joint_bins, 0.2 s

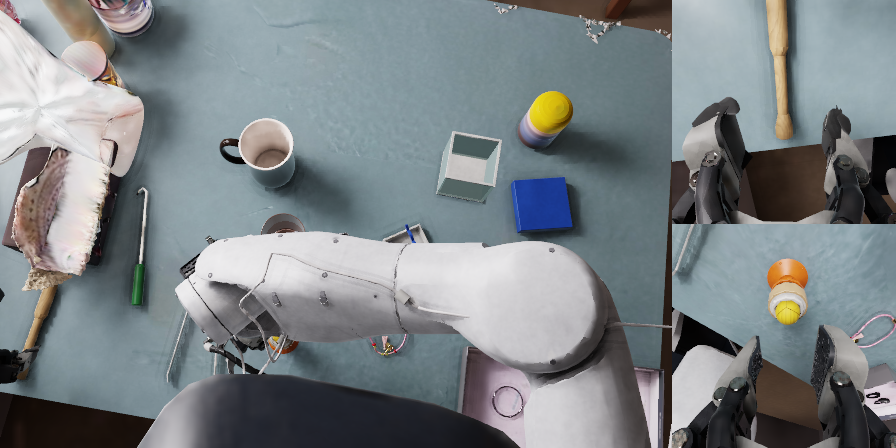R joints 8 -102 -29 -83 28 40 61, 247 89 105, -8 -9 -99, 77 -64 0, 40. L joints 63 18 0 -122 6 9 2, 161 463 72, 36 -4 -93, -11 -99 0, 61. Camera 189 -6 1039, 23 4 -97, 17 -99 0

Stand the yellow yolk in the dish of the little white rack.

128 128 128 128 128 128 128 85 128 128 128 131 126 126 127 132
